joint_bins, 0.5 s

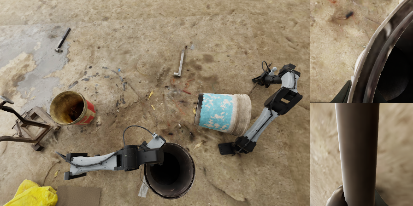R joints -43 152 132 -63 -37 8, 457 -722 15, 47 39 -79, -59 -52 -61, 12. L joints -89 100 105 -76 -10 -42, 32 56 237, 17 -33 -93, -73 -67 11, 17. Camera 1 -3 1005, 35 4 -93, -10 -99 -8

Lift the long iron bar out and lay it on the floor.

129 129 128 138 128 129 0 128 124 129 111 140 128 0
